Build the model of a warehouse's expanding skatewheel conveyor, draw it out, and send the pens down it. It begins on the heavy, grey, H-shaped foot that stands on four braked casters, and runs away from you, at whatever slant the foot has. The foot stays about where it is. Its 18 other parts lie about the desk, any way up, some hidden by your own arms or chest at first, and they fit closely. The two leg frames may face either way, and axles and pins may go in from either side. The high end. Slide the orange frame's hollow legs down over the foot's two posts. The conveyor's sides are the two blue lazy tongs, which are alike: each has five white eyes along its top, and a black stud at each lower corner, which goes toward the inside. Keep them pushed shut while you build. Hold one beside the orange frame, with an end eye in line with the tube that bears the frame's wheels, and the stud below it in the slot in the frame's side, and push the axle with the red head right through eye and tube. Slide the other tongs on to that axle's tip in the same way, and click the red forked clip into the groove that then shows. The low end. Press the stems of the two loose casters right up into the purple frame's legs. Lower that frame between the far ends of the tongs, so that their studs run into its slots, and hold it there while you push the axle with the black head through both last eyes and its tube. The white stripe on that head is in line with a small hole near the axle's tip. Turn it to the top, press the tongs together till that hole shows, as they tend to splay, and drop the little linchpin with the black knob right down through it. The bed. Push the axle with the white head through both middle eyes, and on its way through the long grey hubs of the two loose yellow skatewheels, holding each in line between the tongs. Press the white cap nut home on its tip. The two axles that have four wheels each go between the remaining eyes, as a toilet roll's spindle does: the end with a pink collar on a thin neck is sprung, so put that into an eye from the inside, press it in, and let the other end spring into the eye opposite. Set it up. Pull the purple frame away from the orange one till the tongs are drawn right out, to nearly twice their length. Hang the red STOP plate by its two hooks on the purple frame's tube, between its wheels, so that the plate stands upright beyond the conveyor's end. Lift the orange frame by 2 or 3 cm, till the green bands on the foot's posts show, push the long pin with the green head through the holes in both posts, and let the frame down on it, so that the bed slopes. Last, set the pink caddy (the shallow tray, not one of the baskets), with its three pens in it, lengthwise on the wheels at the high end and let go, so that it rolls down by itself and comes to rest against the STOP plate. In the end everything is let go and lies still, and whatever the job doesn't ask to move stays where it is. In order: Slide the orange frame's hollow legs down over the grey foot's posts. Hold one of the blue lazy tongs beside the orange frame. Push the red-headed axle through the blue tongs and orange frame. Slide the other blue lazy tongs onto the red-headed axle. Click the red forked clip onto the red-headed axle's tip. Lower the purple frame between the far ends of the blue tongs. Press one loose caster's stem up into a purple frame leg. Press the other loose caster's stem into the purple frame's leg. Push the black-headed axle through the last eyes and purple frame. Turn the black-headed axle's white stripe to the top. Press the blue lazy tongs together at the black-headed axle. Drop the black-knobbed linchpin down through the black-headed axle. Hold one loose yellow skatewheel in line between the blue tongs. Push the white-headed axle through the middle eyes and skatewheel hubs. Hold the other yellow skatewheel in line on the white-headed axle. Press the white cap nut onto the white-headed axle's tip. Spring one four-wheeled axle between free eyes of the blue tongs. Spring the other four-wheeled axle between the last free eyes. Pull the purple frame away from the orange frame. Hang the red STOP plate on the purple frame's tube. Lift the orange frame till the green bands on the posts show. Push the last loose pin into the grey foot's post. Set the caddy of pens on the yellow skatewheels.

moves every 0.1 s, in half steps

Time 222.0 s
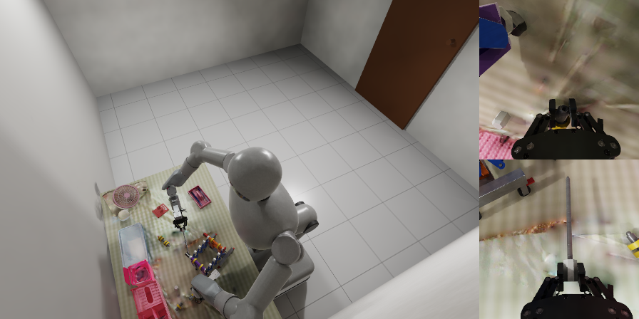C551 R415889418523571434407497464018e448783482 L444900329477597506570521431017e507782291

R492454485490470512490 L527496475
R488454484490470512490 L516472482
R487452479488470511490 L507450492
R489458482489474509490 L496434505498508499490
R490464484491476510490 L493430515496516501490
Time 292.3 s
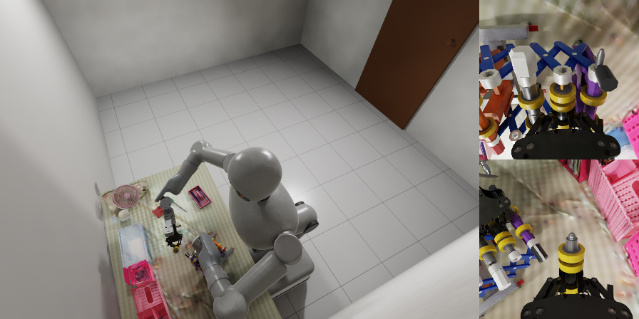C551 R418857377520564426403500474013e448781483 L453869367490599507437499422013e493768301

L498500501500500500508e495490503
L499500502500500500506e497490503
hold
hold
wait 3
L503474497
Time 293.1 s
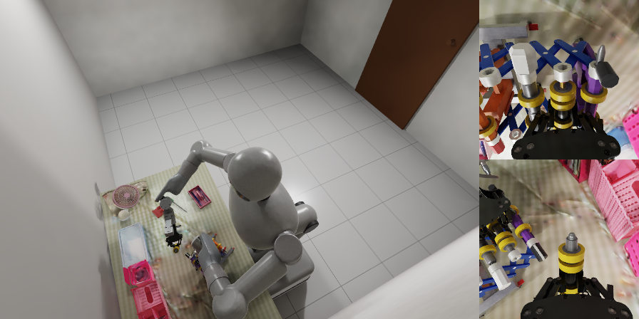C551 R418857377520564426403500474013e448780483 L453868367490599507437500422020e493767301

L504446493
R527488502508490507490 L472452481503514503506
R551476503517480512490 L442472470505528506506
R540476500512484510490 L456490472503516503505e493456502
R537480501510486509490 L456492474503518503500e488446513
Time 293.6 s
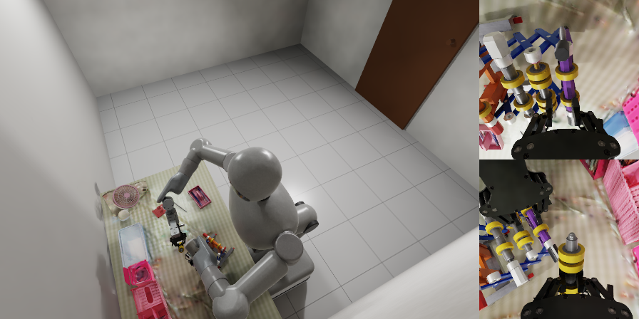C551 R425853377523572434406497465013e447777485 L446861363490599513426501433026e493759299

R548488506517482512490 L442494463501530504500
R542486500512484508490 L449494468501520504500
R542488498512484510490 L451496470503522505500
R549496503517480512490 L443496468505530504500
R544494499514482509490 L450496466501520504500
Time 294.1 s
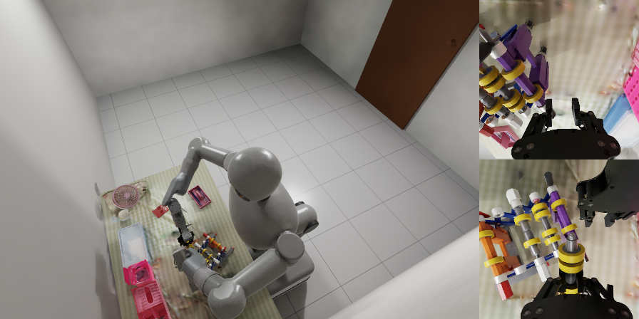C551 R437852379525582449413495451013e446774484 L432860356490598519412500453026e491752303

R547496498514482510490 L476498482498508501500
R560500502519478514490 L497500497
R573502501521474515490
R571504501521474515490 Le505512491
R565508499521476513490 Le505512491
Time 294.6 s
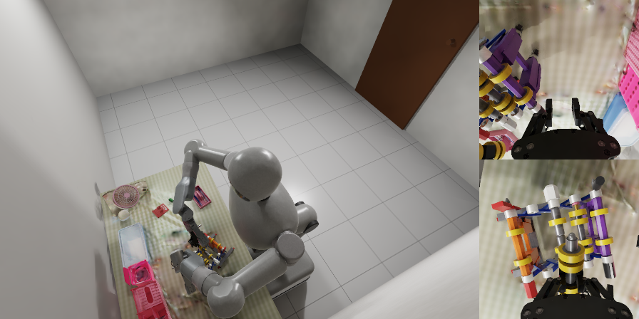C551 R452853380521593470425496434013e442774477 L430859355490598518411499455026e490752304

R555510498517478512490
R544510499512482508490e487512460
R535512500511486505490e491512468
R530514499509490505490
R525512499507492504490
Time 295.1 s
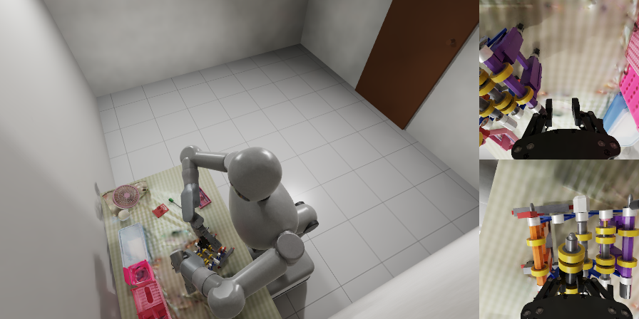C551 R461856380518597482433499425013e438775468 L430859355490598518411500455026e490753304

R519508500505492504490
R516508501503494503490
R515508500503494503490 Le504510493
R513508500505494504490 Le504512493
R513506500505494504490
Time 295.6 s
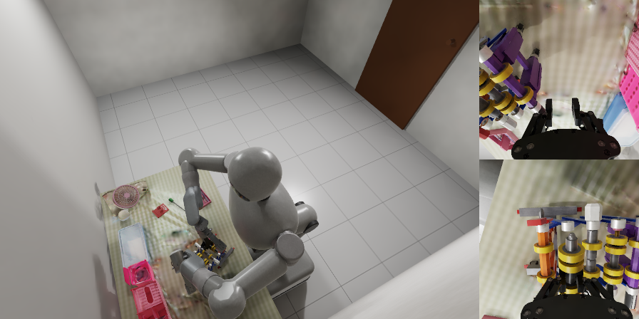C551 R464858381516598487437500422013e437776464 L430859355490598518411500455026e491754303

R509504499
R506502500
hold
Re495492494
Re495492494
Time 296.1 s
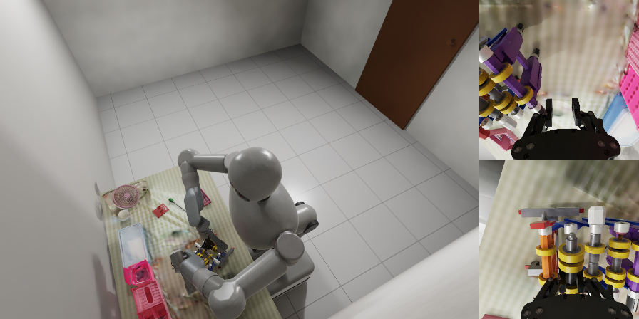C551 R465859381516598488438500422013e436776462 L430859355490598518411500455026e491754303

hold
hold
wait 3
R498514499501498502490
R497530497503498503490
R496530499
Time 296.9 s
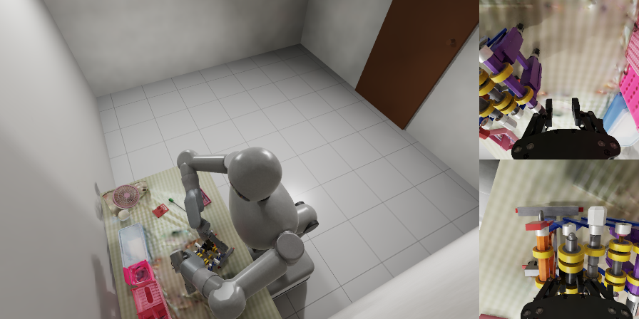C551 R465862380514598489439500421013e436776461 L430859355490598518411500455026e491754303

R499524502
R499522502
R501522502
R499514504
R494506506
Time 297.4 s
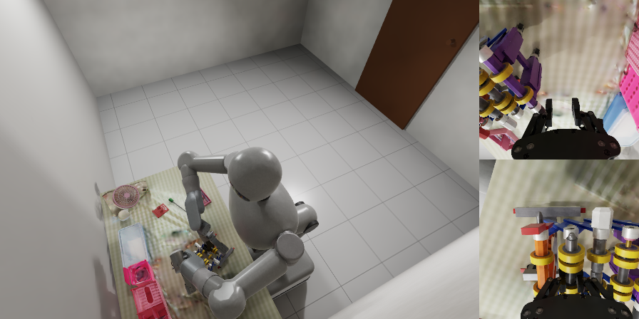C551 R465866380514598489439500421013e437778460 L430859355490598518411500455026e491754303

R489504509
R484504512
R487504509
R487502509
R486504510
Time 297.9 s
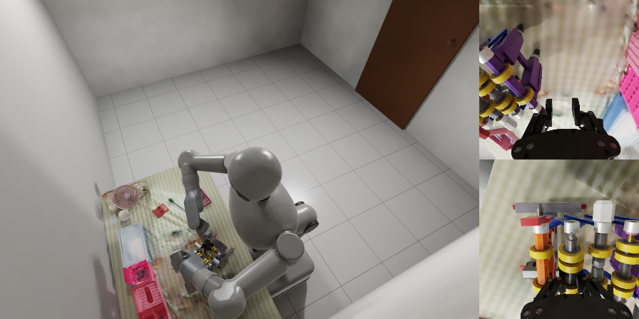C551 R463866382515598489439500421013e437777462 L430859355490598518411500455026e491754303

R484504510
R489502507
R492502506
R493502504
R495502503
R495502503
R495502503
R495502503
R495502503
R495502503
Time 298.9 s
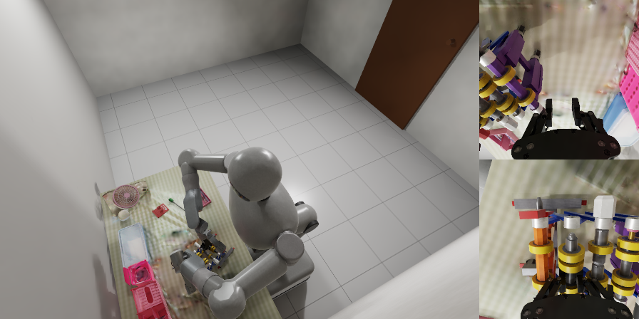C551 R462866383515598489439500421013e437777463 L430859355490598518411500455026e491754303

R495502503
R498500501
hold
hold
R498504501506500508490
R498508501512502516490
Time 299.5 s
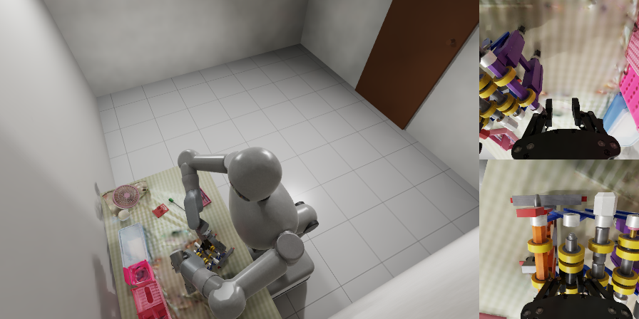C551 R461867383511599492438500421013e436777461 L430859355490598518411500455026e491754303

R500510500515500519490
R500510500517498520490
R505506497509498511490
R511502493
R511502493
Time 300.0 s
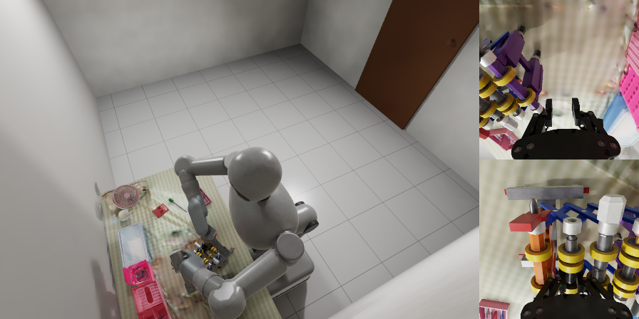C551 R462868383500600501438500421013e435777452 L430859355490598518411500455026e491754303

R513502491
R508500494
R505500497
R503502497
R503502497
R502502499
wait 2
R502500499500500500514 L521502506500482500500
R502500499500500500508 L544504513500466500500
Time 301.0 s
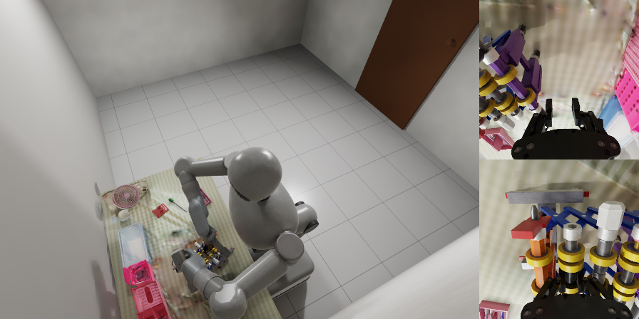C551 R463868382500600501438500421017e435777450 L432859355488598516416498446026e492756301

R502500499500500500505 L560506523502464499500
L560504523502464499500
R502484499 L560504523502462499500
R502468499 L561506525504462499500e520520481
R503458497 L538506518504480499500e502486494
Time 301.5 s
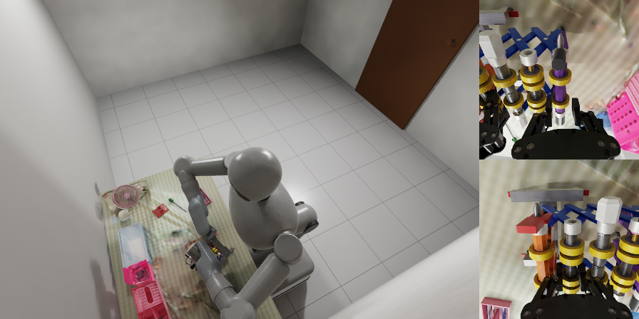C551 R463865382500600501438501421020e434775451 L446861360483598514438501421026e500766293

R501458496 L511500497
R480468517499490504532 L499498498
R457478537498480508532
R447484551499476510522e494434548 Le489478507
R467488532500486506506e495452524 Le489474509
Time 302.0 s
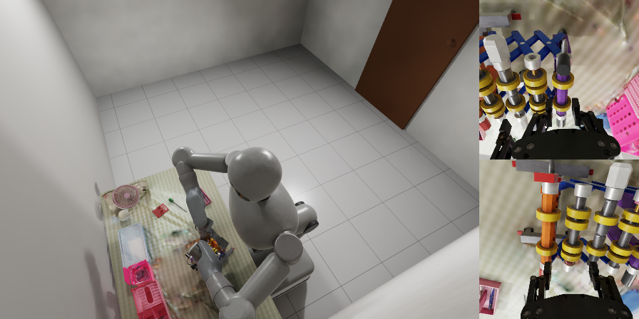C551 R455859389495600500449497414051e433765458 L447861360483598513439500421026e499763293

R465490531500486506500 L497498497
R459492540500480506500
R447490551501478509500
R447492551499476510500
R447496551499478510500 Le491484508
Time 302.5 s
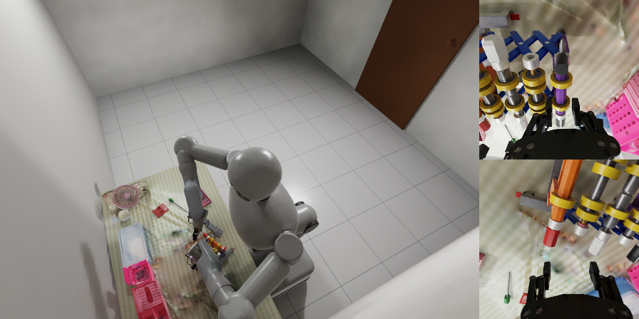C551 R443857399487599497467493406052e435756469 L447861360483598513439500421026e498761293

R449498551500478508500 Le491482508
R449500549500478508500
R449504551499478510500
R449506551499478510500
R449508551500480508500
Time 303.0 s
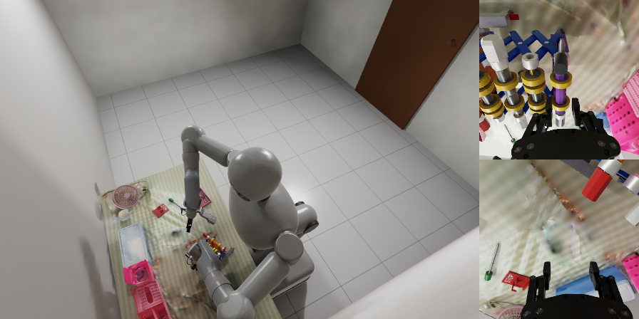C551 R430859412480598493489491401052e442752484 L447861360483598513439500421026e497759294

R447508551500480508500
R447510551501478509500e542516555
R470506530501488504500e530520538 Le494488505
R475512532499490504500 Le494486506
R461514538498480508500
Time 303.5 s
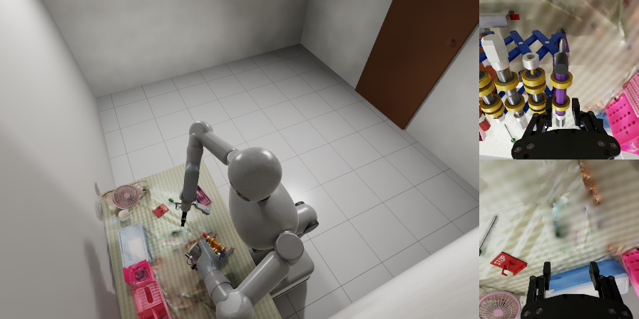C551 R418861421474596488508490401052e450754494 L447861360483598513439500421026e497757295

R452518554500480508500
R469510532501490504500
R469512532501490504500
R459516538500480506500e525514522
R451522552501480509500e527516523
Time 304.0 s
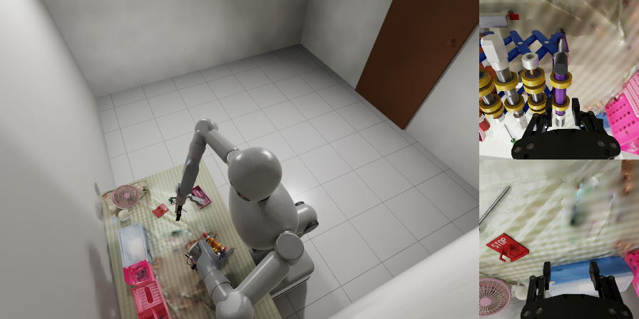C551 R407864431470594483525491404052e456755499 L447861360483598513439500421026e497757295

R473518534499488504500
R475520534499488502500
R459522538500480506500
R453528551501480509500
R473520534501488504500
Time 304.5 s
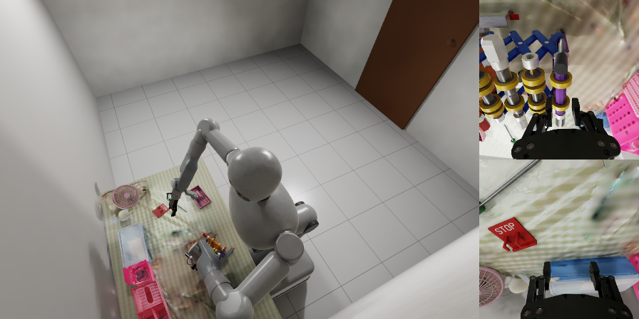C551 R397869440467592478540493409052e457757501 L447861360483598513439500421026e497757295

R474522536501488504500
R463528539500482506500
R456534549502480507500
R472524529501486504500
R472528531501488504500e492518491
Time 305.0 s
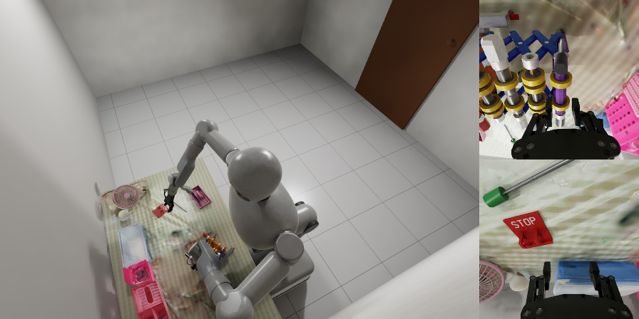C551 R388875449465590473554495416052e456758499 L447861360483598513439500421026e497757295

R465534533500482506500e486524485
R462540543500482506500
R474530530501486504500 Le496492505
R480526525501490502500 Le496492505
R482524519501488502500
